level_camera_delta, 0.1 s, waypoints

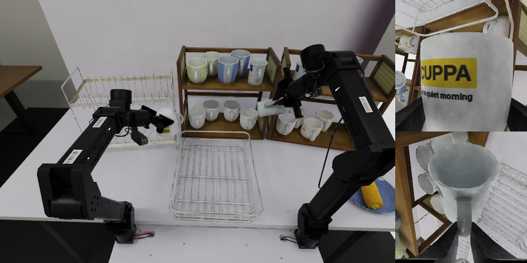R 272 403 637, -36 78 51, 13 59 -80, 13. L -121 475 636, 70 44 56, -67 15 73, 75. Camera 704, 0 65 76, 100 0 0

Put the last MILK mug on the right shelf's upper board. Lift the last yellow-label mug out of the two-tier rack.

R560470490527485467487 L550440480515527491460
